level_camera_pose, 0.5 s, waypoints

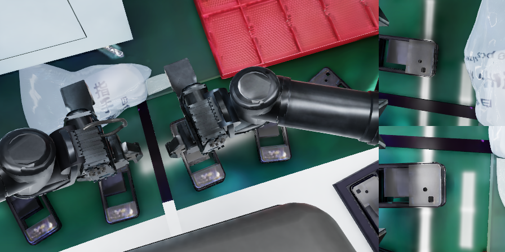R 21 806 194, 0 100 0, 93 0 37, 96. L -158 794 145, 0 100 0, 93 0 37, 92. Camera 907, 0 96 28, 100 0 0
R505701299500600500593500537096 L461699286500600500593500537092

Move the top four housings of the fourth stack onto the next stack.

R505701298500600500593500538095 L460699286500600500592500538092
